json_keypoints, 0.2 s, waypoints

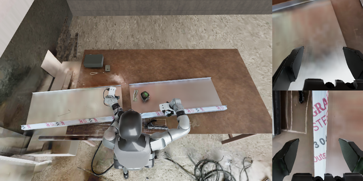R 276 -251 82, -4 23 -97, 99 11 -1, 70. L 416 180 44, 59 -13 -80, -18 -98 3, 70. Camera -145 -18 1160, 49 1 -87, 3 -100 1
{"right": {"points": [280.3, -277.8, 199.2, 231.0, -255.7, 83.0, 320.0, -245.9, 81.7]}, "left": {"points": [345.5, 195.8, 139.7, 408.3, 136.0, 45.5, 424.3, 224.0, 42.7]}}

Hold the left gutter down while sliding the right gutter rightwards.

{"right": {"points": [281.7, -278.0, 202.8, 231.7, -254.5, 87.0, 321.5, -243.9, 85.7]}, "left": {"points": [349.4, 196.0, 152.2, 415.9, 136.7, 60.1, 433.2, 225.2, 59.8]}}
